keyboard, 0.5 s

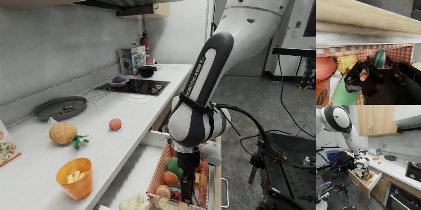R 84 509 322, 2 92 -40, -32 -37 -87, 63. Camera 577, -2 44 90, 100 4 0

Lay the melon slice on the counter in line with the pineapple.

> x1
